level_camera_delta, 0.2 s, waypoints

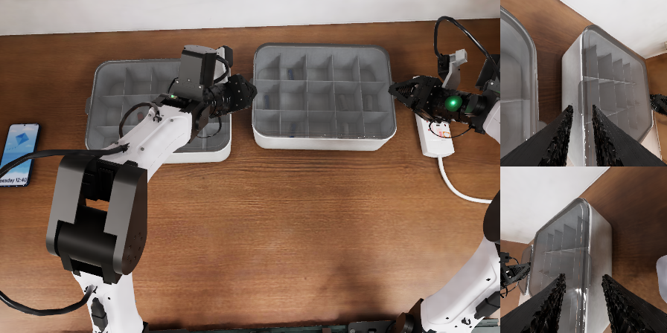R 313 699 435, -62 54 57, 68 73 4, 43. L -13 700 441, 56 63 53, 78 -63 -7, 26. Camera 793, -1 93 36, 100 1 0

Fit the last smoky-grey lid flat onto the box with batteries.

R500499500500501501501 L502500504500500500501
